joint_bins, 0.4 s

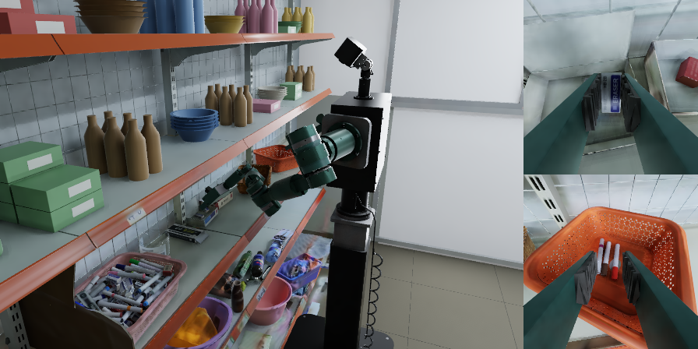R joints 104 -68 -27 -102 -147 -84 147, 459 -750 133, 81 -9 -58, -12 -99 -1, 28. L joints 30 110 -19 -31 -6 62 -75, 604 13 47, 71 -4 -70, -9 -100 -3, 20. Camera -225 1396 779, 35 -87 -34, -93 -37 0

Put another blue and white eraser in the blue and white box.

128 128 128 128 128 128 128 89 127 125 143 130 116 122 122 0
